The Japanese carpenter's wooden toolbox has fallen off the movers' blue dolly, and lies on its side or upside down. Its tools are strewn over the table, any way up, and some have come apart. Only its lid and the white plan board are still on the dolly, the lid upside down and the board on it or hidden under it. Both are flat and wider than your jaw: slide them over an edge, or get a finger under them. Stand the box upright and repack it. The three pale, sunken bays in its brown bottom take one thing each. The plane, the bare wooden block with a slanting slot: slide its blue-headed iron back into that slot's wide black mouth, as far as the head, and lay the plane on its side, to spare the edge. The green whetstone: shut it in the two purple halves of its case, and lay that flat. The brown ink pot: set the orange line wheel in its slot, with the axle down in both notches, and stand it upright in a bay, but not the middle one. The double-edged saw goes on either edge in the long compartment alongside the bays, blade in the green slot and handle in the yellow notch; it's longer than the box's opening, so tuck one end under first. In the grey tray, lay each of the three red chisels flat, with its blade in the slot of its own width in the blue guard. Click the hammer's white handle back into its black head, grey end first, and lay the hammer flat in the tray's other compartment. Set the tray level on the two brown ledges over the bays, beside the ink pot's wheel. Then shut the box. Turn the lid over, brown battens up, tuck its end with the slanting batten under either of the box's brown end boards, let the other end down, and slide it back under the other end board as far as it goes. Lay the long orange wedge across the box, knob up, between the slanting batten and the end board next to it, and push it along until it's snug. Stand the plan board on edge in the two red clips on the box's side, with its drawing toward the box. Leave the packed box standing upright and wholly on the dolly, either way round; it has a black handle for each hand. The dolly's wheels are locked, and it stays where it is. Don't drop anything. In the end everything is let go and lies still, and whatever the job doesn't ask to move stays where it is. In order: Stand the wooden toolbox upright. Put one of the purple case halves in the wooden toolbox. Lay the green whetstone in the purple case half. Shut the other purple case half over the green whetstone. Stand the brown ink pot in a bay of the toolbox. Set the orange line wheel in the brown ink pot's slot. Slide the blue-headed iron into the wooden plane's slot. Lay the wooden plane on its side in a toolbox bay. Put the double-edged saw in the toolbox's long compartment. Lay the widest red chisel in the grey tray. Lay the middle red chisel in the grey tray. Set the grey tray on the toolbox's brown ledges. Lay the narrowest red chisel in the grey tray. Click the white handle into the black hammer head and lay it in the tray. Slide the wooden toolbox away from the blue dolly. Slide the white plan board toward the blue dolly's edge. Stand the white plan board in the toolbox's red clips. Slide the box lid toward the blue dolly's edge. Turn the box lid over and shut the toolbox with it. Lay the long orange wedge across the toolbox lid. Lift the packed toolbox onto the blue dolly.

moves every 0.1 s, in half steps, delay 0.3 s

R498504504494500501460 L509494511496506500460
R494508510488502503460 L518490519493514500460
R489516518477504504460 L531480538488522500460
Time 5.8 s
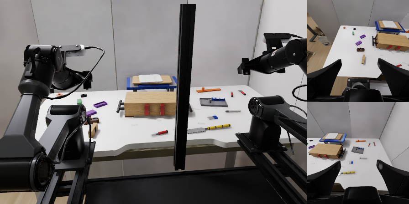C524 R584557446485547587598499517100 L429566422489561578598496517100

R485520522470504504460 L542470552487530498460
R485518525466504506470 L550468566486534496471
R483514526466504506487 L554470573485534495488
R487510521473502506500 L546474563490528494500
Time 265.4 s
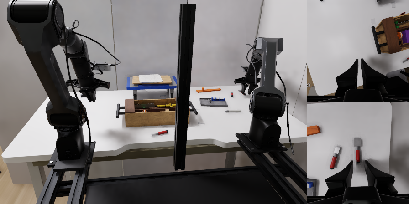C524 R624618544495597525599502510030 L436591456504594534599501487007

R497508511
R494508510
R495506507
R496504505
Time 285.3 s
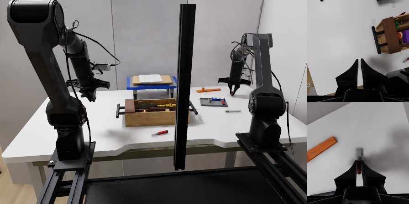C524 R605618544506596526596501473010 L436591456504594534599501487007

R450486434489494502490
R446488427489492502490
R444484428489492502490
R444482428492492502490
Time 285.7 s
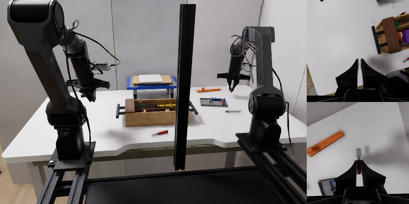C524 R601611537505597524597501476010 L436591456504594534599501487007

R444482428492492502490
R444484428492492502490
R443484429492494502490
R444484428490494503490
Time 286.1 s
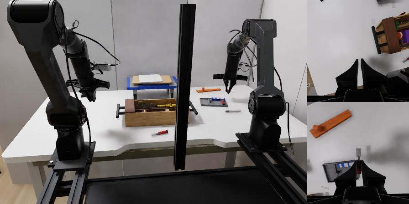C524 R592608526503598518598501481010 L436591456504594534599501487007

R461488449494496501490
R469510458494498501490
R471526461491498501490
R470532464492498502490
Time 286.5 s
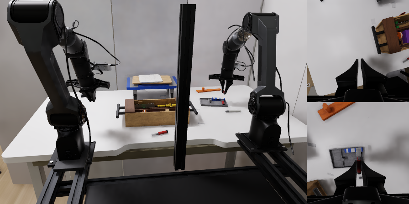C524 R584606515501599515599501486010 L436591456504594534599501487007

R479524475
R488524486
R494526494
R496528498
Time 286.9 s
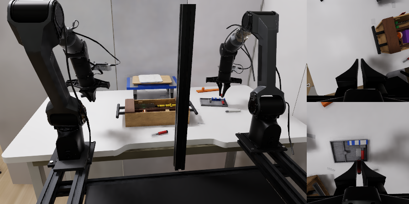C524 R580608510501599512599501488010 L436591456504594534599501487007

R497530495
R497528495
R499526494
R499526494
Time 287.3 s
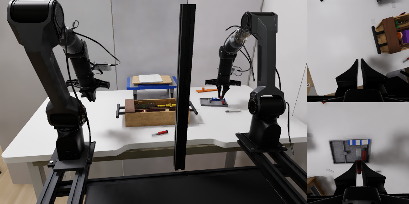C524 R579611510500599513599501489010 L436591456504594534599501487007

R498524492
R498518492
R497512490
R497510490
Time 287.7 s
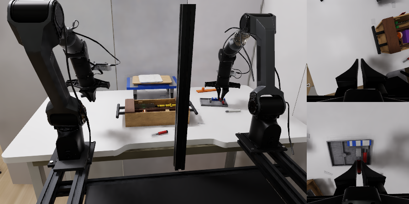C524 R579614511500599513599501489010 L436591456504594534599501487007

R497508490
R498508489
R499508491
R499506494
hold
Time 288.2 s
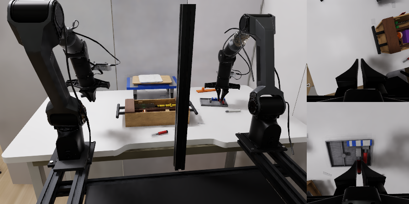C524 R579615510500599512599501489010 L436591456504594534599501487007

hold
hold
hold
hold
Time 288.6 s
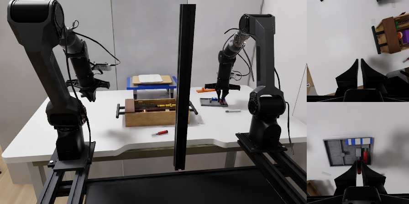C524 R579616509500599511599501488010 L436591456504594534599501487007

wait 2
R498502504
R495504507499500498490
R497506511
R500504516
R502500515
R502496515
R503494512
R503494512
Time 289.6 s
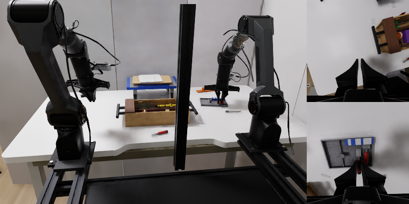C524 R579618510500600510599501487010 L436591456504594534599501487007

R503494512
R502494515
R503494517
R503494517
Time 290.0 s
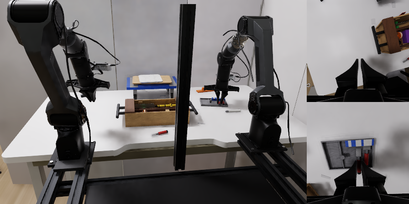C524 R579618511500600510599501487010 L436591456504594534599501487007

R501494513
R502494511
R502494508
R503494505
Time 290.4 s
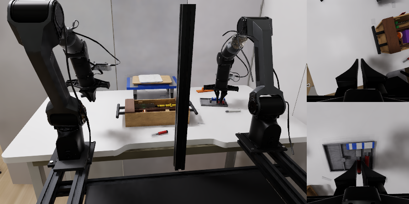C524 R578619513500599511599501487010 L436591456504594534599501487007

R503494505
R503494505
R503494505
R502496503
hold
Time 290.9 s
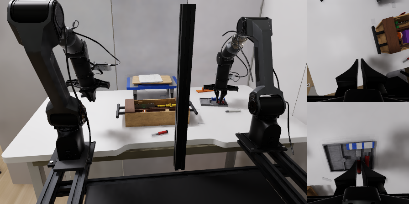C524 R578618513500599511599501487010 L436591456504594534599501487007

hold
hold
R503498498500498500490
R507496496500494500490
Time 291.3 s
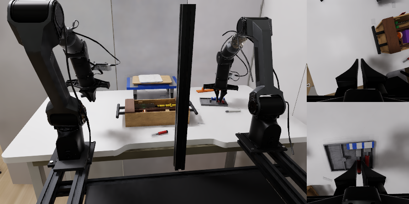C524 R578618514500599511599501488010 L436591456504594534599501487007

R505498497
R502498496
R499498498
R499498498
R498498501
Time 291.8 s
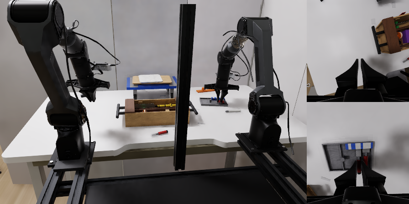C524 R580618514500599511600501490010 L436591456504594534599501487007

R498498504
R500500507
R499500510
R500502507
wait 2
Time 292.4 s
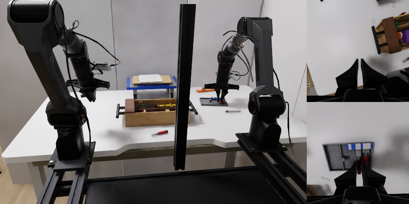C524 R580618514500599511600501491010 L436591456504594534599501487007

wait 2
R498502504500502500507
R500502507
R501500509
R499500510
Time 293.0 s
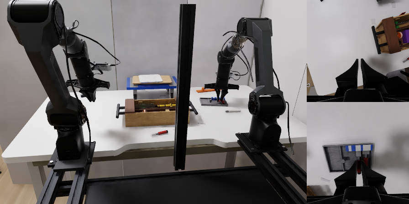C524 R580618515500599511600501491010 L436591456504594534599501487007

R498502508503502501500
R496504505507500500500
R497504502507500500500
R497504499
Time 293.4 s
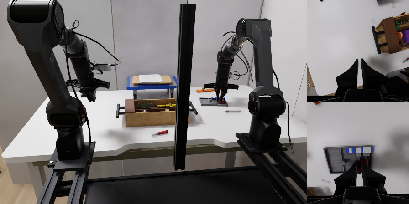C524 R580618517500599511600501491010 L436591456504594534599501487007

R497500499
hold
hold
R499498498502502499514
